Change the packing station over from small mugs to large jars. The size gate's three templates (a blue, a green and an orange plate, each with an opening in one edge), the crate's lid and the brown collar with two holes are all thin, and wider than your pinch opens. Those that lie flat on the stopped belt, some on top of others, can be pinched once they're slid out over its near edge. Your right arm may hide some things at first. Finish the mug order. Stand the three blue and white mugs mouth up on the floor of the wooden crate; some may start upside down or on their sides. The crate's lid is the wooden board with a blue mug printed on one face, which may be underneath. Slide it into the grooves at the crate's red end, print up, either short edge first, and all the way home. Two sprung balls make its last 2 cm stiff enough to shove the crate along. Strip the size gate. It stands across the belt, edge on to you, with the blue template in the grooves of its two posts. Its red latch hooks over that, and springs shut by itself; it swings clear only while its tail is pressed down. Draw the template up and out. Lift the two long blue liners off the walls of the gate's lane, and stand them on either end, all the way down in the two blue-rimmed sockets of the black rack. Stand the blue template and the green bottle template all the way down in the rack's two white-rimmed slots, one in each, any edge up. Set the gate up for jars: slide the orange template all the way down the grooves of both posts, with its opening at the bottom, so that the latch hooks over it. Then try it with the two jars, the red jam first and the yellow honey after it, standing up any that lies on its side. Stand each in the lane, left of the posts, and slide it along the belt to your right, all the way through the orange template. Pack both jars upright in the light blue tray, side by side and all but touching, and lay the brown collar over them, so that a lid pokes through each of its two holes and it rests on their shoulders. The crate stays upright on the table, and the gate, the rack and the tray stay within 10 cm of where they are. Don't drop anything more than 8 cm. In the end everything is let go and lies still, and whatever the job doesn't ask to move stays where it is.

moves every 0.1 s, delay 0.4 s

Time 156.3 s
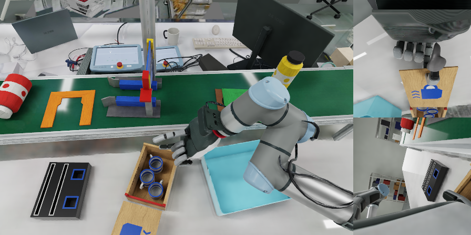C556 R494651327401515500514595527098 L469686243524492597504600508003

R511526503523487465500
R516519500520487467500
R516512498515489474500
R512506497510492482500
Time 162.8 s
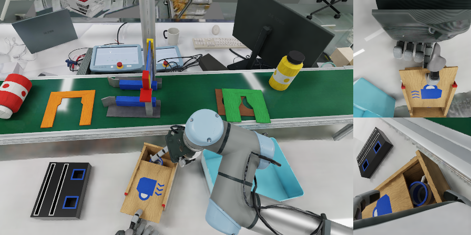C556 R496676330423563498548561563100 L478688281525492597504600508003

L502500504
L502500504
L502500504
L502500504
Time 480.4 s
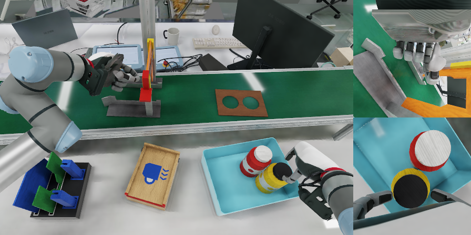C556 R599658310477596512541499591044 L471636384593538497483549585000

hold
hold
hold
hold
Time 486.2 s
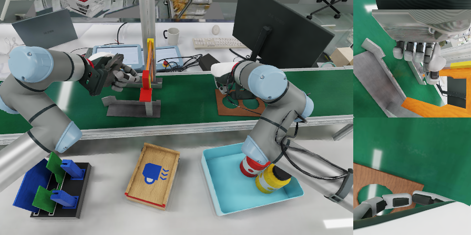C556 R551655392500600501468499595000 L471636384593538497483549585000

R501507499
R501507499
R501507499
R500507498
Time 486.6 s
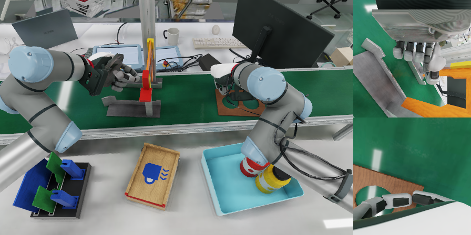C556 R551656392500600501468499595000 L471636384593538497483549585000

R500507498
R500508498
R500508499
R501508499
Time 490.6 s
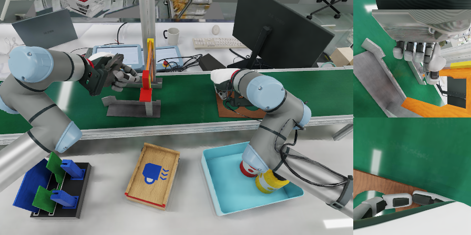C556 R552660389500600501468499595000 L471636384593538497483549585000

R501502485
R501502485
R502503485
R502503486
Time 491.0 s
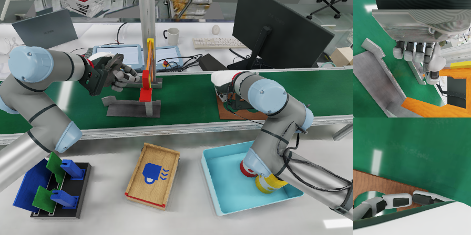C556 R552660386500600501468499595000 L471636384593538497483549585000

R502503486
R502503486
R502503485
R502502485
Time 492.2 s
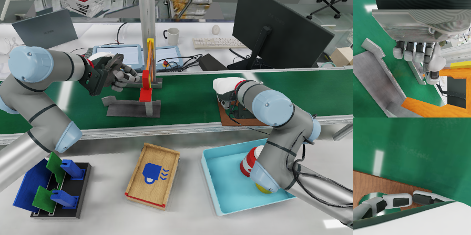C556 R553660377500600501468499595000 L471636384593538497483549585000

R502503485
R502503485
R501503485
R501503485
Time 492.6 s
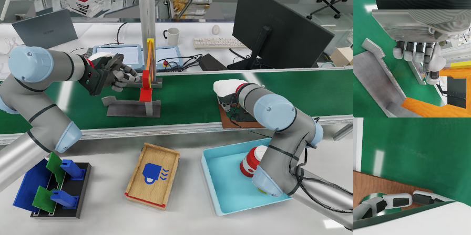C556 R553660374500600501468499595000 L471636384593538497483549585000

R502503485
R502503485
R502502485
R502502485
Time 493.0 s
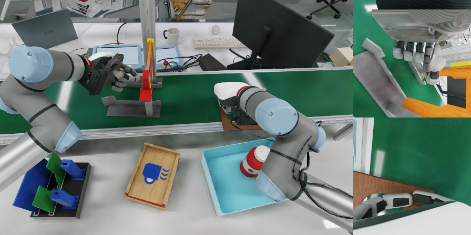C556 R553660371500600501468499595000 L471636384593538497483549585000

R502498488
R501494491
R501488494499500500514
R500482497499500500510
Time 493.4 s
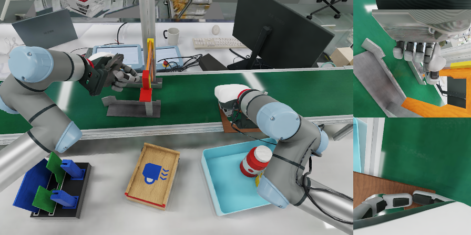C556 R553660368500600501468499595000 L471636384593538497483549585000

R499479499500500500507
R500476501500500500520
R499475501500500500520
R499479501500500500514
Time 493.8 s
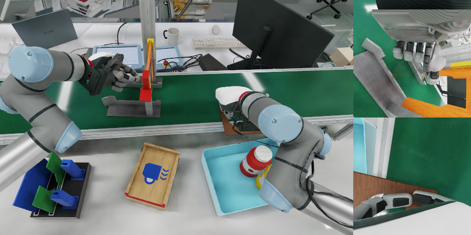C556 R554659365500600500468500595005 L471636384593538497483549585000

R499484501501500500505
R499489502
R499492502
R500494502
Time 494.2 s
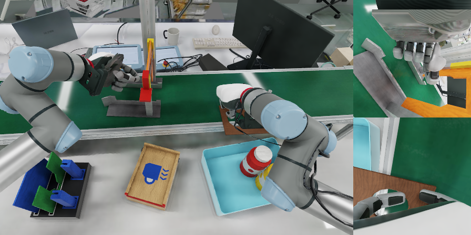C556 R554655365500600500468500595020 L471636384593538497483549585000

R500495502
R500495502
R500496502
R500498501
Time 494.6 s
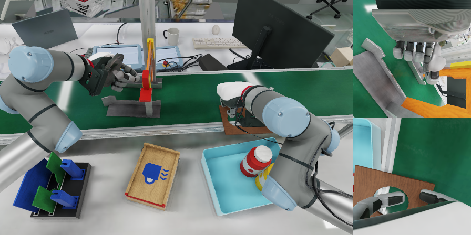C556 R554653365500600500468500595021 L471636384593538497483549585000

hold
hold
hold
hold
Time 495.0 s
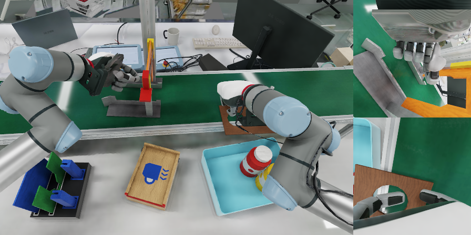C556 R554652366500600501468499595021 L471636384593538497483549585000

R514494504499502500500
R551474514499507500500
R597450522499514499500
R590453520500514499500
R617438518500518500500
R589453511500514500500
R599446506500516501500
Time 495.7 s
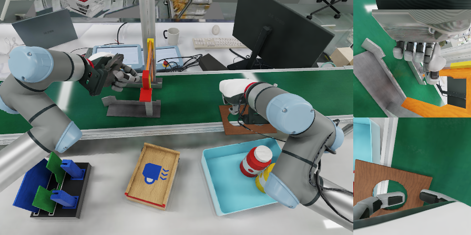C556 R558649367500600501470500595021 L471636384593538497483549585000

R586453501500514501500
R565464499500511501500
R543477498500507501500
R524488498500504501500
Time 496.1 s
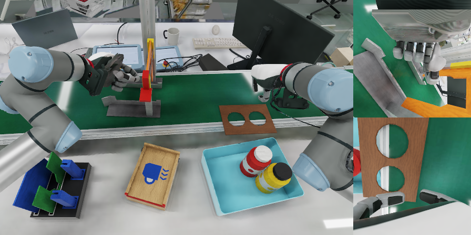C556 R583636372501600501483500598021 L471636384593538497483549585000

R512494499
R506498499
R503499499
hold
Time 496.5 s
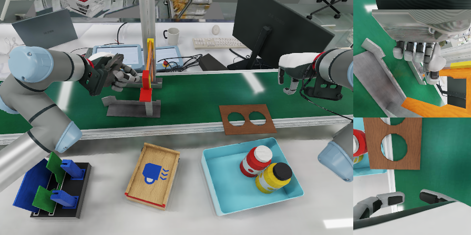C556 R599627372500600501492499600021 L471636384593538497483549585000

hold
hold
hold
hold
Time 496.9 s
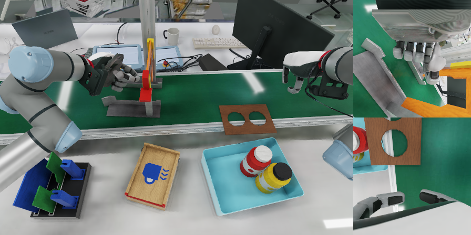C556 R602626372500600501493499600021 L471636384593538497483549585000

L499489494500500497500
L496460475500500489500
L492420446499501479500
L487382414498502470500
L488397423498502474500
L486385404497504472500
L489417427497503480500
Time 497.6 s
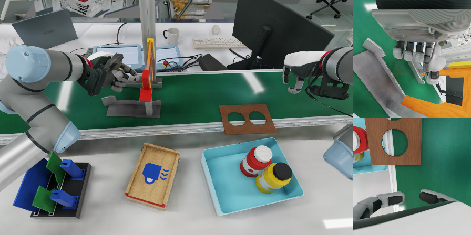C556 R602626371500600501494499600021 L471633382594535497484550585000

L488415418497504480500
L490429428497504484500
L493448445498503488500
L495466463498502492500
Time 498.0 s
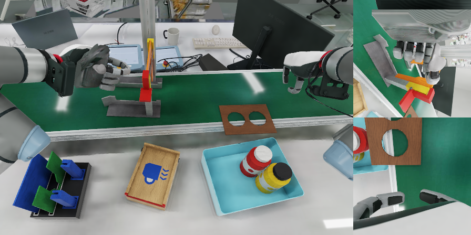C556 R602626371500600501494499600021 L468608363599513495497554584000

L497481479499501496500
L499490490
L499495495
L500498498
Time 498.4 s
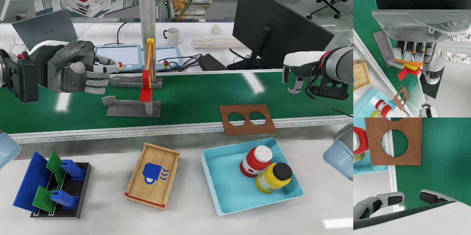C556 R602626371500600501493499600021 L465591347600498492507555583000

hold
hold
hold
hold
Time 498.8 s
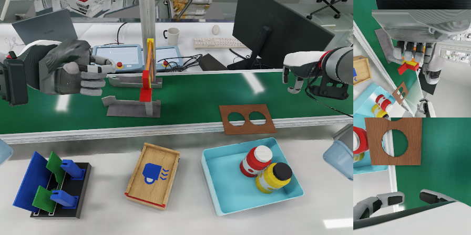C556 R602626371500600501493499600021 L465587343600496492509556582000

L505503500499500499500
L518509497495498496500
L537518493490495491500
L559528486484492485500
L578536477479489480500
L590543467474486476500
L596547457470484474500
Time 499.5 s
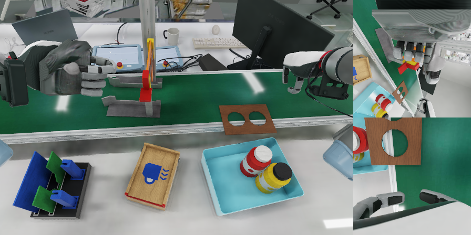C556 R602626371500600501493499600021 L466588343600495492509557582000

L594547448468483473500
L587545443468482475500
L576540441470483477500
L561533446474486481500
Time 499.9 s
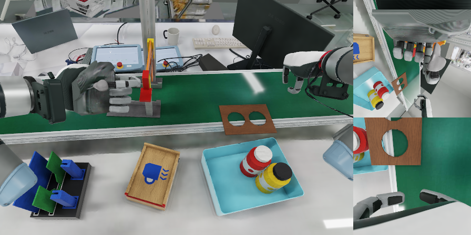C556 R602626371500600501493499600021 L482596338598480503512568572000

L544524457481489486500
L528515470487493490500
L516508482493496494500
L509504490496498497500
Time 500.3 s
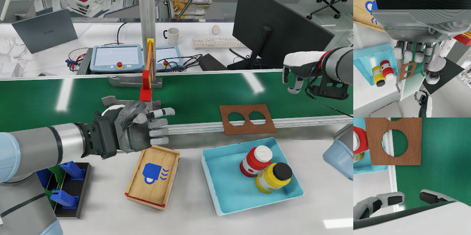C556 R602626371500600501493499600021 L505608324589462527519583553000

L505502495
L503500497
L502500498
hold
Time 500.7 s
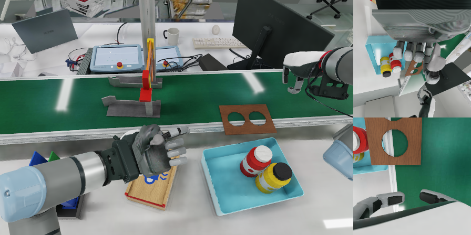C556 R602626371500600501493499600021 L512612317584459536523586545000

hold
hold
hold
hold
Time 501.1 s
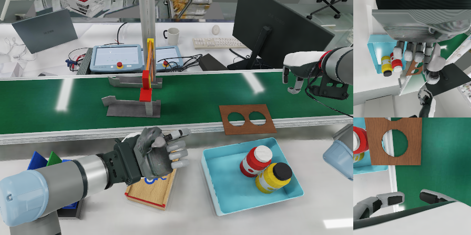C556 R602626371500600501493499600021 L512612316584459537523587544000

hold
L503505504499499500500
L512519513495495500500
L525539525489490500500
L540563537483484500500
L554582546478478500500
L565595549474473500500
L553576538479478501500
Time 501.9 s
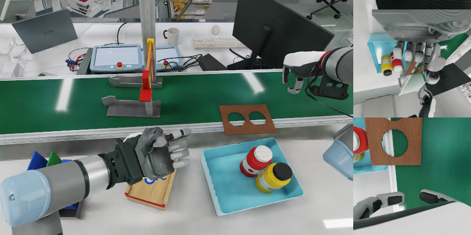C556 R602626371500600501493499600021 L514614318583460539522588543000

L556578535479476501500
L558576529480474502500
L560576525480472502500
L559570519481472502500
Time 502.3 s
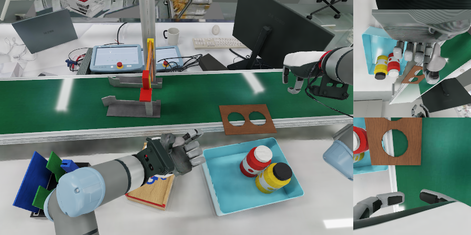C556 R602626371500600501493499600021 L525630327575468557517594531000

L552558513484475502500
L539542507488481502500
L526527503493487501500
L515516501496492501500
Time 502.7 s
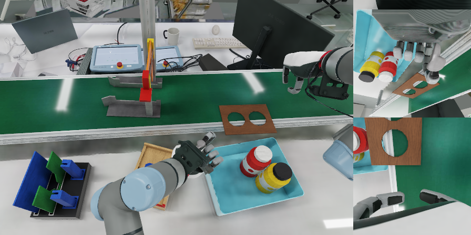C556 R602626371500600501493499600021 L539649335561480577510598517000

L507509500498496501500
L503505500
L501503500
L501502500
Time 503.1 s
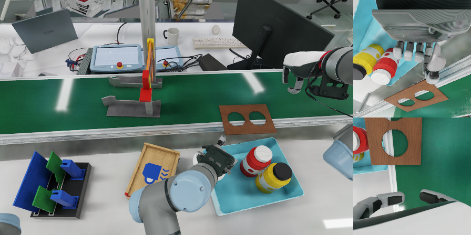C556 R602626371500600501493499600021 L550660337546490588506600508000

L500502500
hold
hold
hold
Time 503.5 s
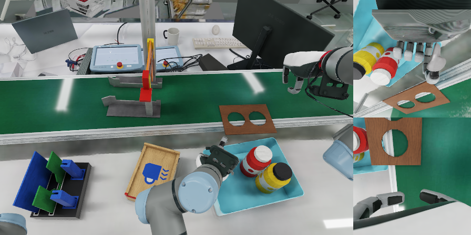C556 R602626371500600501493499600021 L551661337545491589506600507000

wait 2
L500500500500500500528
L500500500500500500528
L500500500500500500521
L500500500500500500506
hold
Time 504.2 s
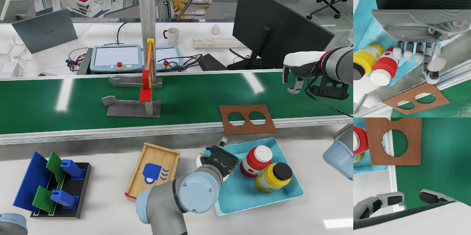C556 R602626371500600501493499600022 L551662337545492589505600507002

hold
hold
L503499505
L506499511
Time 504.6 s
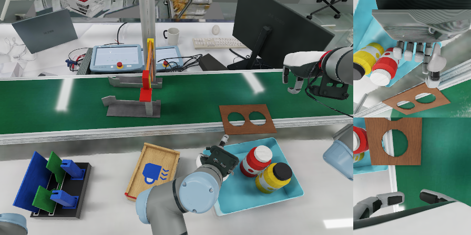C556 R602626371500600501493499600022 L551662337545492589505600507020

L507498513
L509497518
L509497519
L509497519
L508497517
L507497515
L507497514
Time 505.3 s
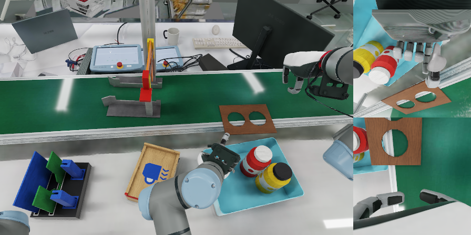C556 R602626371500600501493499600022 L553662340545492589505600507020

L506497513
L506497512
L504497508
L502498505
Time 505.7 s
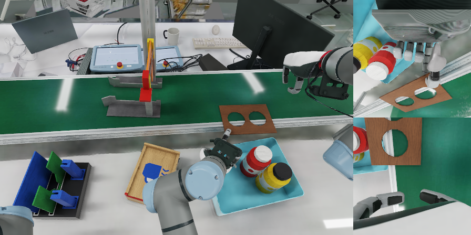C556 R602626371500600501493499600022 L554661343545492589505600507020

L501498502500500499476
L500498501500500499476
L500498501500500500491
hold
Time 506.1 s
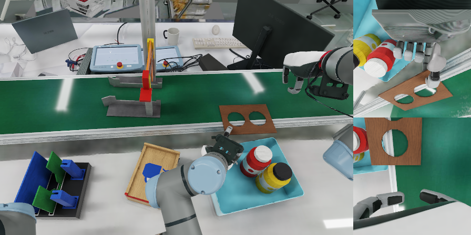C556 R602626371500600501493499600022 L556661346545492589505600507020

hold
hold
L500493500
L500487498
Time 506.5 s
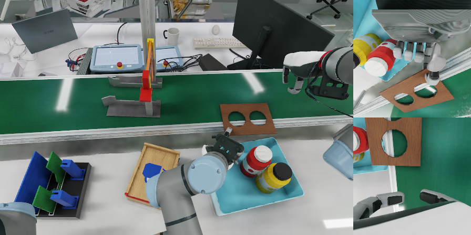C556 R602626371500600501493499600022 L556661346545492589506600507002

L501486497
L502482495
L502480494
L502484495
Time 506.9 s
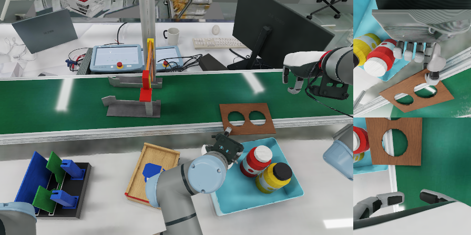C556 R602626371500600501493499600022 L555661346545492589505600506002

L502488496
L502493497
L502496497
L502498498
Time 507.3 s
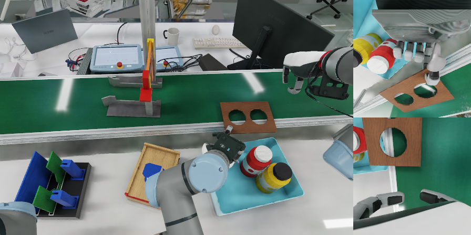C556 R602626371500600501493499600022 L555657345545492589505600507002

L501499499
hold
hold
hold
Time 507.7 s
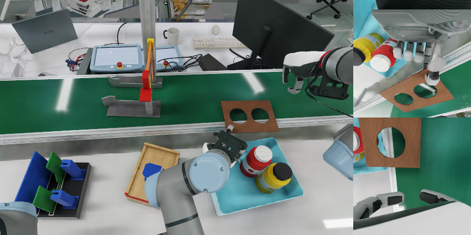C556 R602626371500600501493499600022 L556654345545492589505600507002

L502502500500502499500
L507504498499508499500
L514505495499518499500
L518506491499528498500
L521503485500537497500
L520497478502543496500
L516491472504545495500
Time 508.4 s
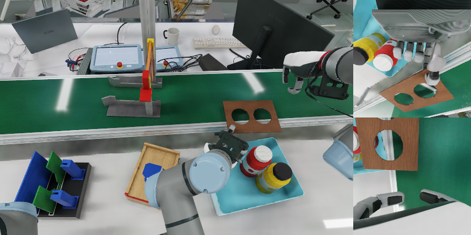C556 R602626371500600501493499600022 L557654344547491588506600506003

L510487470506542495500
L504488474506533496500
L500492482504523497500
L498496489503513498500
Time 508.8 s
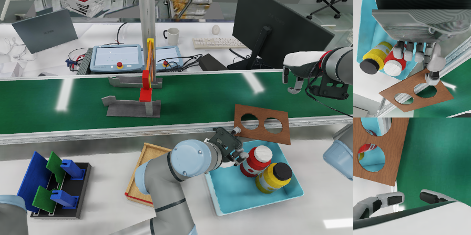C556 R602626371500600501493499600022 L563654340569490572510599503003

L497500495501507499500
L497502499501503500500
L497503500
L497503501
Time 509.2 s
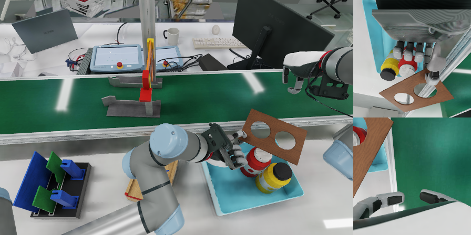C556 R602626371500600501493499600022 L565650333587484546516599504003

L497503502
L498502501
L499501501
hold
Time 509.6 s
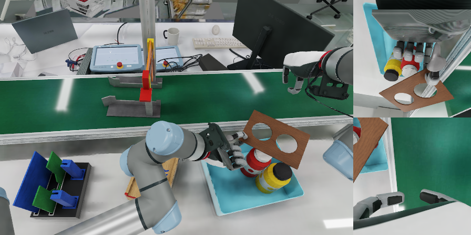C556 R602626371500600501493499600022 L565650333588483544517599504003

hold
hold
L505508496500505502500
L516523486499517505500
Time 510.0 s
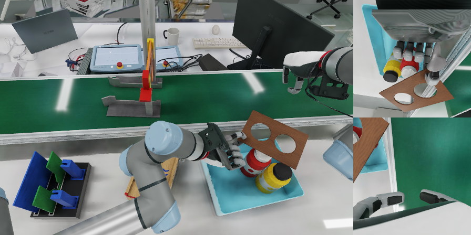C556 R602626371500600501493499600022 L564651333588484544516599504003

L523535476499529508500
L524534473499532508500
L519525478499526506500
L512515485499518503500
L507506491499510501500
L504502495500505500500
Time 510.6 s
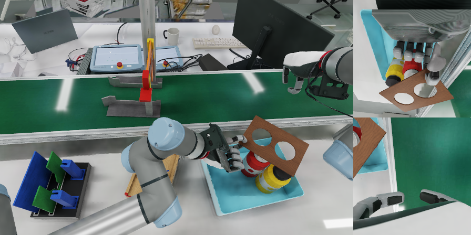C556 R602626371500600501493499600022 L568657330595489530511599502003

L503499498
L503498499
L502497499
L501497500
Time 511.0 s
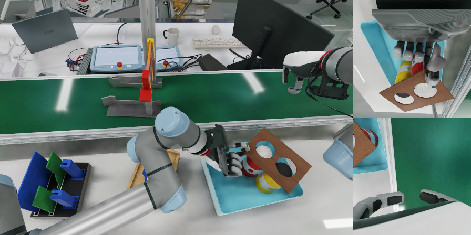C556 R602626371500600501493499600022 L570662326598492517508600499003

L501498500
hold
hold
hold
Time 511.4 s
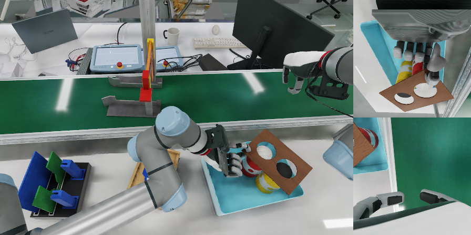C556 R602626371500600501493499600022 L570661326598491515509600500003

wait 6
L499503499498500503500
L499505499496501505500
L499506499494501507500
L499505500494501507500
L499506501495501506500
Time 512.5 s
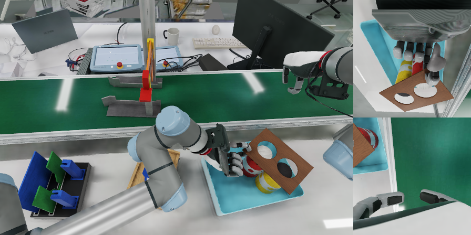C556 R602626371500600501493499600022 L571661326598491516509600500003

L499508501497500504500
L499510502498500502500
L500510502
L500508502
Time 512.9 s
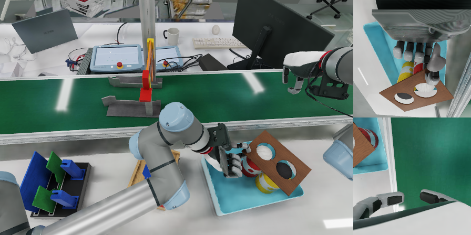C556 R602626371500600501493499600022 L570662325599497515504600496003

L500508501
L500507501
L501507500
L501508500
